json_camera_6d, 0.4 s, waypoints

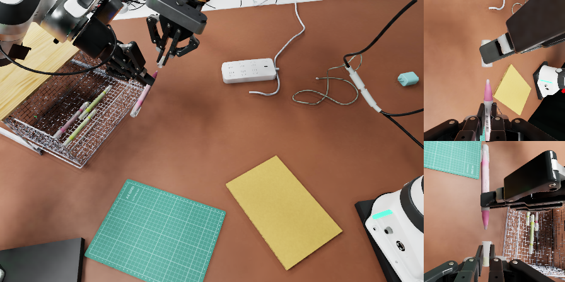R -123 -207 682, -45 64 62, -88 -44 -18, 13. L -154 -143 648, 69 54 48, 66 -20 -73, 12. Camera 716, -3 -53 -85
{"right": {"position": [-0.123, -0.207, 0.682], "rotation": [-0.155, 0.632, -0.760, -0.881, -0.436, -0.182], "gripper": 0.013}, "left": {"position": [-0.154, -0.143, 0.648], "rotation": [0.295, -0.815, 0.498, 0.657, -0.205, -0.725], "gripper": 0.012}}

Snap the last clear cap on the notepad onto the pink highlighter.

{"right": {"position": [-0.124, -0.203, 0.679], "rotation": [-0.155, 0.631, -0.761, -0.881, -0.436, -0.182], "gripper": 0.000}, "left": {"position": [-0.154, -0.143, 0.648], "rotation": [0.297, -0.815, 0.498, 0.656, -0.204, -0.726], "gripper": 0.000}}
